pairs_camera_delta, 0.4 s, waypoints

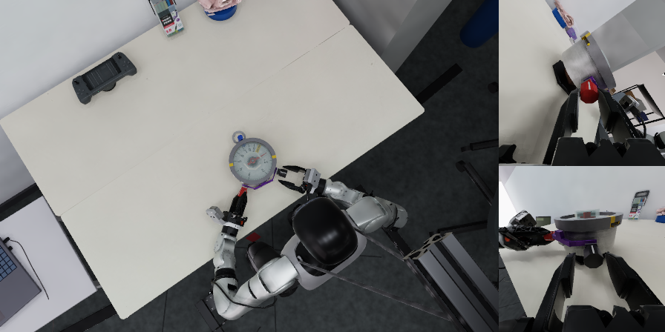R 109 27 1403, -95 -30 8, 31 -91 26, 40. L -23 92 1389, 32 -93 18, 48 -1 -88, 24. Camera 1440, -1 -20 -98

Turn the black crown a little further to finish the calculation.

R: position x=+0 y=+1 z=+0 rotation rx=+2.3 ry=+0.5 rz=+0.0 grip=-23 | L: rotation rx=+0.0 ry=-0.1 rz=+0.1 grip=-6
